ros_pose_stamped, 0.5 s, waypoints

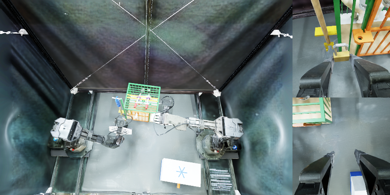R 99 -109 259, 29 -6 -96, -15 -99 2, 34. L 145 152 101, 86 -13 -49, -15 -99 0, 28. Camera -216 10 1234, 44 -1 -90, 1 -100 2
right_pose: {position: {x: 0.0987, y: -0.1087, z: 0.2595}, orientation: {x: 0.986, y: -0.071, z: 0.148, w: 0.018}}
right_gripper: {position: 0.0340}
left_pose: {position: {x: 0.1453, y: 0.1519, z: 0.1008}, orientation: {x: 0.861, y: -0.064, z: 0.503, w: 0.038}}
left_gripper: {position: 0.0280}

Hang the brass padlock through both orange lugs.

right_gripper: {position: 0.0337}
left_pose: {position: {x: 0.1404, y: 0.1337, z: 0.1028}, orientation: {x: 0.859, y: -0.074, z: 0.506, w: 0.039}}
left_gripper: {position: 0.0000}
